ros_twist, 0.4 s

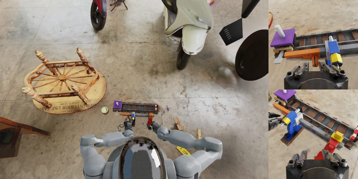R 400 -113 155, 49 30 -82, 55 -84 2, 39. L 468 99 90, 73 7 -68, -5 -99 -16, 26. Camera 46 17 1541, 47 1 -88, 0 -100 -1

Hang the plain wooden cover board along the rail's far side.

right_twist: {linear: {x: -0.024, y: -0.080, z: 0.035}, angular: {x: -0.04, y: -0.10, z: -0.40}}
right_gripper: {position: 0.050}
left_twist: {linear: {x: -0.057, y: -0.006, z: 0.054}, angular: {x: 0.00, y: 0.00, z: 0.00}}
left_gripper: {position: 0.025}
